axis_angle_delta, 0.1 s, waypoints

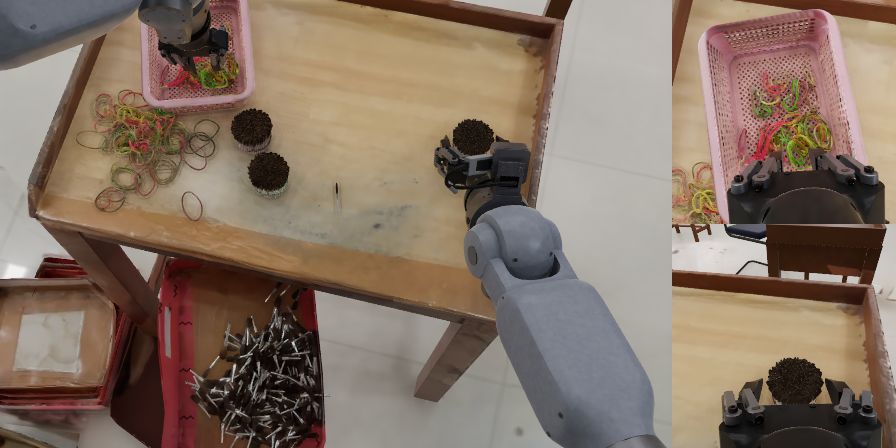R 707 101 214, 67 44 -59, 55 -84 0, 71. L 582 481 228, 18 13 -97, 58 -82 -1, 29. Camera 144 -44 1193, 33 22 -92, 56 -83 0

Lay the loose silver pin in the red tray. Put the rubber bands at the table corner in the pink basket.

right position: -2.2 -1.4 2.0; rotation: 0.72 -0.58 0.39 0.2; gripper: 7.2
left position: -0.7 0.0 3.2; rotation: -0.39 0.90 0.22 0.5; gripper: 3.0
